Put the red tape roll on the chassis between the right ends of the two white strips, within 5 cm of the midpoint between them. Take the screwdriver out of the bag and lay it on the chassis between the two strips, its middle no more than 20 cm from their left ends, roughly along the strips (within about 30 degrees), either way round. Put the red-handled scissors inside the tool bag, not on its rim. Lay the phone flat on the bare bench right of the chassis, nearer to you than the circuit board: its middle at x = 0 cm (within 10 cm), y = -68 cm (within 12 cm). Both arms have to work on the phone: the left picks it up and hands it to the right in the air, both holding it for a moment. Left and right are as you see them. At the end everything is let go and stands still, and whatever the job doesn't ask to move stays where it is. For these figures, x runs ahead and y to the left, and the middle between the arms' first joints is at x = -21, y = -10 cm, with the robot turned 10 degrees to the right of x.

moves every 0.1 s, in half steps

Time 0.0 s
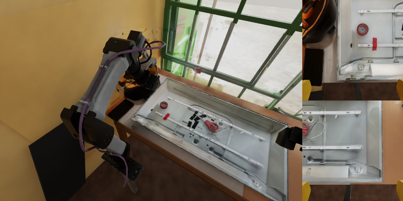C548 R622611294524589539585500448093 L497612371526588539585499447093

R481508520502494499485 L496506516500502500460
R460518539503486501485 L493510532502502499460
R445524557504482500491 L493514543502504499470
R443520561508482498500 L496514546503508498491
R445512561511486496500 L501514546504510495495
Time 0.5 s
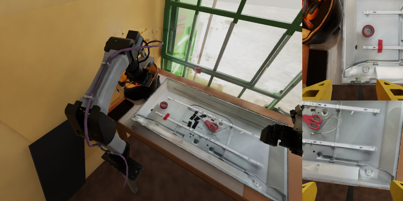C548 R612618303515590540592502460079 L495614376524589540586499449046

R467502542513494495500 L505508532504510495500
R468500544513494495500 L504510535504512495500
R463502549513492495500 L503512542504512495500
R452508557513488495500 L498516552504512495500
R464506546511492496500 L502512543504510495500
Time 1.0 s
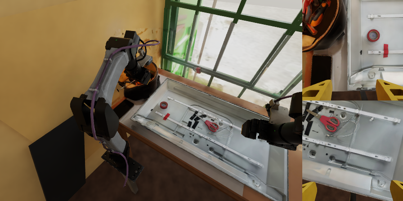C548 R603621311511589544596503471079 L493616383526588540585499447045

R469508546511494496500 L503510542506512494500
R465510555512492497500 L504508544508512493500
R452518565511488498500 L499510551506512494500
R464514553509492499500 L502510543504510495500
R467518556506492499500 L503508545506512494500
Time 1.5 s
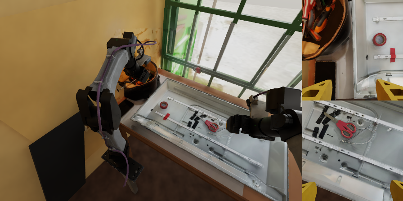C548 R593624321506587549598503482079 L491621391527588539583499445045

R465520559508490498500 L502500547509512492500
R450524570508486498500 L500498556509512492500
R463520556507490500500 L504496546509510495500
R466518557509492499500 L505494548510512494500
R460518560509490499500 L503492549512512493500
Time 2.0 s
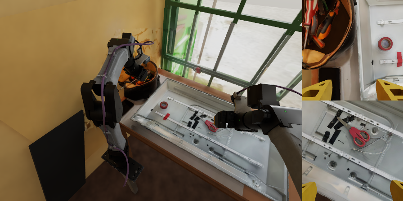C548 R585628330501586551600503492079 L490624398529588538582498442045

R448522569509486499500 L499494558512512493500
R458520556507488500500 L502492547510510494500
R461516557509490499500 L502494547510510494500
R457512562512488500500 L503494549510510494500
R442516572512482500500 L497496559512510493500
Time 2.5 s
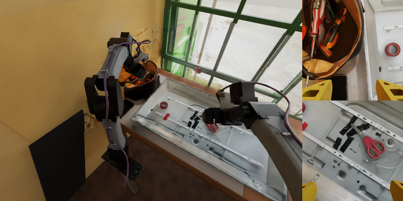C548 R575634339496585552600503503079 L488627406531587540580499441045

R456512560510486501500 L500496548509510492500
R456504564513486502500 L502496547508510493500
R452494569517484502500 L501494550509512492500
R437496582517478502500 L501496557510512494500
R447494568514482501500 L500500544508510493500
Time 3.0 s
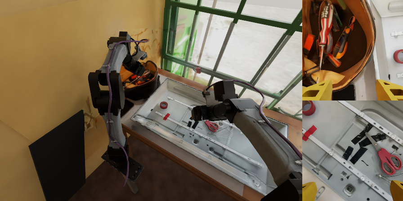C548 R566641349492585552599502512079 L486629415533586540579499439045

R447494568515480503500 L500502544508510493500
R445494569515478503500 L500498548508510493500
R431496581516474504500 L499498558510512494500
R443496565515480505500 L501498546509510495500
R441500562514478504500 L501504541508510493500
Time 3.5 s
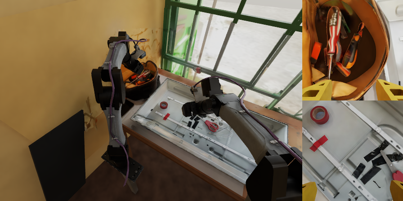C548 R557645359486584553597502523079 L484632422534585541577499437045

R438498565514478504500 L500504544508510493500
R428498580516474504500 L497504555509510492500
R440498564515478505500 L498504545508510493500
R440502560512478505500 L502508543506510494500
R437500564512478505500 L502506543506510494500
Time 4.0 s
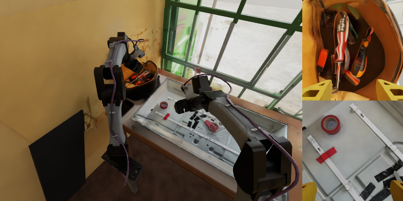C548 R549649369480582553594501533079 L483634430536584542576500435045

R426502577515474505500 L501508550508510493500
R438504556510478506500 L499510535505510493500
R439512554509478504500 L502518531503510494500
R439512558509476504500 L503520533503510494500
R430514568510474506500 L506522538506510494500
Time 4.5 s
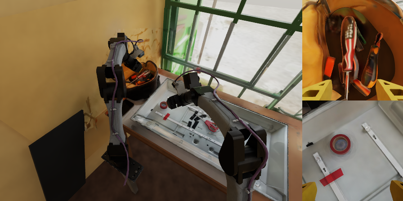C548 R539652380473579555590500544079 L482638436537583541575500433045

R444516544507480505500 L505518529506508494500
R452526530502482503500 L504514523506506494500
R459526526502486503500 L505508520506506494500
R459524533505486504500 L505514520503506494500
R462530526502488503500 L505518518501506495500
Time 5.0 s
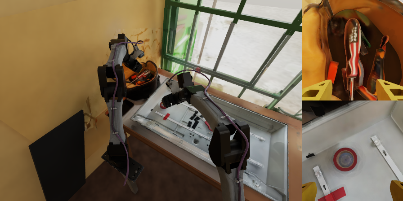C548 R533658387469579554587500550079 L482641439538582542574500433045

R465524523502488503500 L505518518501506495500
R466514522505490504500 L504510516503506494500
R472506516505490504500 L504504516506506494500
R476506514505492504500 L505506513504506495500
R477508516505492504500 L507510512503506494500
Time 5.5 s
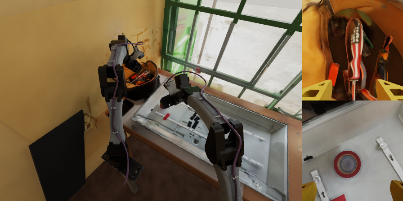C548 R531661388468579552585500552079 L482642440538582542574501433045

R477512516505494504500 L508514509501506495500
R475514517505494504500 L508518509501506495500
R475510517506494506500 L507520508501506495500
R477506516506494506500 L507522505499506494500
R479500516506494506500 L506518503499506494500
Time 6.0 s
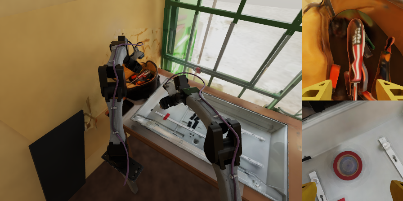C548 R530664389468579552585500553079 L482643441538582543574501433045

R480498514506494506500 L507514505499506494500
R480498514506494506500 L507514505499506494500
R482498513506494506500 L506514503499506494500
R482498513505494504500 L506514503500506496500
R482498513505494504500 L506512503500506496500
R482500513505494504500 L506514503500506496500
R483500510505494504500 L506514503499506494500
R483502510505496504500 L506514503499506494500
R483500510505496504500 L506514503499506494500
R483500510503496505500 L506514503499506494500
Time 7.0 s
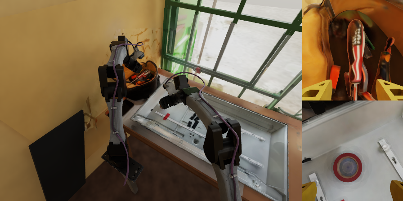C548 R530664389468579552585499553079 L482643441539581543573501432045

R483502510503496505500 L506514503499506494500
R483502510503496505500 L505512501
R483502510503496505500 L504510502
R483502510503496505500 L503504501
R483502510503496505500
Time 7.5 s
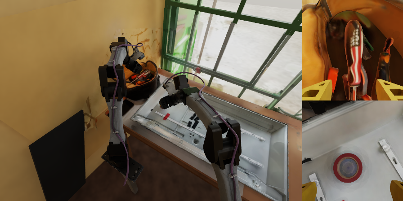C548 R529664390467579552585500553079 L483644441541581542572499431045

R484500509503496505500
R488496507504496502500
R491492505
R496492505
R496494505
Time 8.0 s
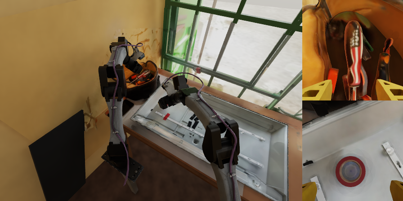C548 R528664390466578552584500554079 L483644441542580542572499430045

R498494504
R498494504
R498494504
R494504506500508500500 L503518501
R492516507497516499500 L504530502
R489530509494530497500 L507548505
R491540512490540494500 L508546509
R500532512492536493500 L509528511
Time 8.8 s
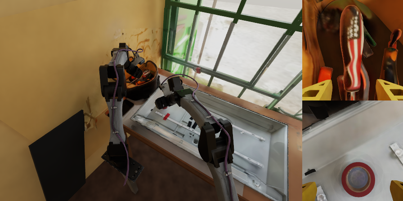C548 R524667391469579553587502549079 L483653441542582539572497431045

R509536508492534493500 L508518514508498502500
R520538502489530493500 L507512517508498502500
R521538504489528493500 L505514513505498501500
R522532501491522492500 L506502510
R519530496492516493500 L508506509
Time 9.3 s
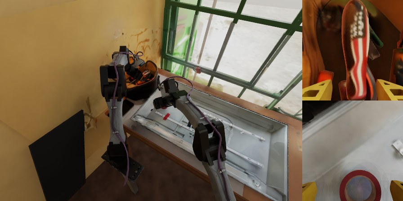C548 R523673394476580554593502537079 L483658442542581542572499430045

R518526495493512492500 L508512507
R517526497494510494500 L507516505
R515530498494510494500 L509518504
R513530499496508493500 L509514504
R513526502497508495500 L510512506
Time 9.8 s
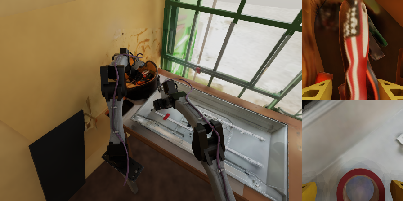C548 R523677393478582553594503535079 L483661443542581542572499430045

R512520505499508494500 L510510506
R512514505500508496500 L509508504
R512508505500508496500 L510506501
R512502505501508495500 L510504501
R512502505501508495500 L510504501
R511504503501508495500 L510504501
R511504503500508496500 L510504501
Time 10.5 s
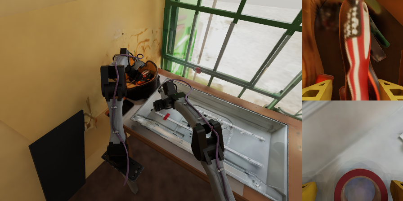C548 R523679393478582552594502535079 L483661443542580542572499430045

R511504503500508496500 L510504501
R511502503500508496500 L507504500
R513504502500508496500
R513504502500506496500 L496502500
R513504502500506496500 L495502499
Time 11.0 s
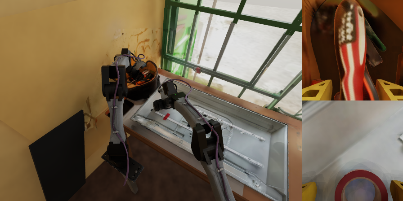C548 R523679394478582553594503535079 L485661443542580542571499430045

R513504502500506496500 L495502499
R513504502500506496500 L495502499
R513504502500506496500 L495502499
R513504502500506496500 L495502499
R510504501500506496500 L495502499
R507504500 L495502499
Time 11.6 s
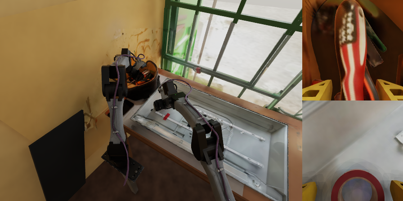C548 R524679394480582553594501533079 L485661444542580543572499430045

R504504500 L495502499
R503504498 L495502499
R503502498 L495502499
L495502499
L495502499
L496502498
L496500498
L496500498
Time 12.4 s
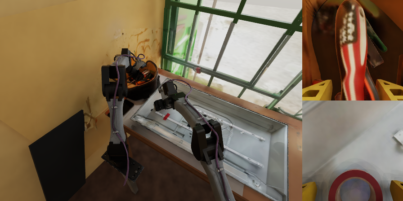C548 R524679394481582554595500533079 L485662444542580543572499430045

R502502499498502501460 L496500498498498501460
R501502497498500501460 L496500498498498501460
R501502497500500500460 L498502497498500501475
R501502497500500500460 L498502497498500501477
R501502497500500500460 L498500497498500501477
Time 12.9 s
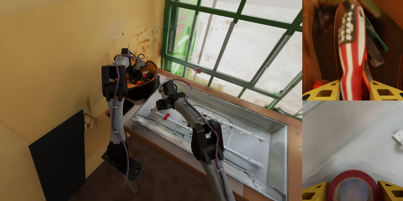C548 R524679394482582554595500532049 L484662444542580543572499431024

R501502497500500500460 L498500497498500501477
L498500497
L498500497
L498500497
R500502496 L498500497
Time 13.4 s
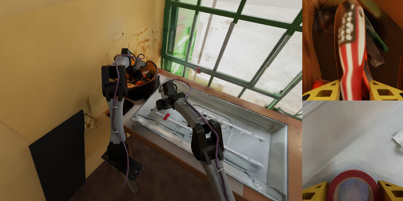C548 R524679395481582555595500532049 L484662444542580543572499431024

R500502493 L498500497
R502502492 L498500497
R500502493 L498500497
R502502492
R512474484 L493474492
R519446477 L489446488500504500490
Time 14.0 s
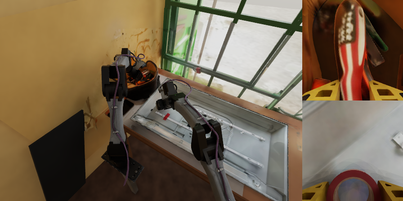C548 R524679395481582555595500532049 L484661443541581542573499431024

R542410460497502499490 L485406478500508500490
R561372446500504500490 L486370476505512497490
R551374459 L490388487510512497490
R560376472511508503490 L504404475509518495490
R569404472511512503490 L523420459506524494490
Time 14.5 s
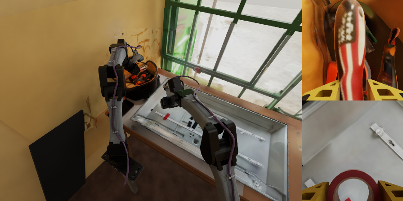C548 R532667386484583553596500529049 L480648439539584538571499430024

R579436457504514502490 L533410453508528493490
R563442473506512503490 L532412468513526490490
R566436483513514502490 L546414464516530488490
R568436482515516503490 L560422456516534488490
R580440470515520503490 L573422447518538487490
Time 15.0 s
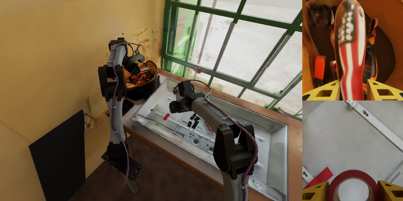C548 R543667378488586550598500522049 L482645433541586530564496423024

R566438483515518503490 L569418451520534486490
R569438488518518503490 L573420447519536485490
R570440485518518503490 L575424446521536484490
R581448472515520503490 L580434438519540485490
R568446482514518501490 L572436449519534485490
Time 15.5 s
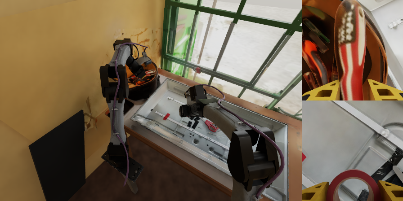C548 R558666370495585552600500509049 L493643424547586521548495413024

R569444484517518502490 L573434451519534485490
R570446481517518502490 L573436447519536485490
R581452468514520501490 L578440439518538483490
R570450481514516501490 L569440447518534483490
R570450481514518501490 L569442447517534481490
